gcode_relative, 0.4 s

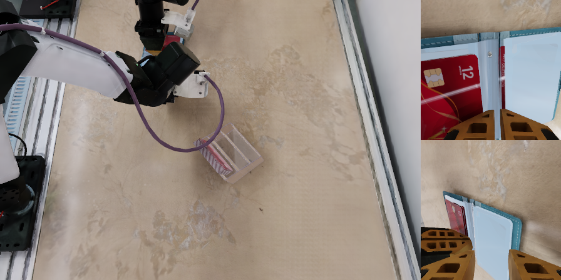R 303 -7 42, 8 73 -68, -9 -68 -73, 24. L 268 77 24, 1 -33 -94, -11 -94 33, 0. Camera 382 -537 753, 2 44 -90, 100 -3 1

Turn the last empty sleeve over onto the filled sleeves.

T1 G91 G1 X1.7 Y0.0 Z1.8 A0.1 B-0.1 C-0.4 S23.3
T2 G91 G1 X-0.3 Y-0.6 Z3.4 A-0.5 B0.0 C-0.3 S0.0
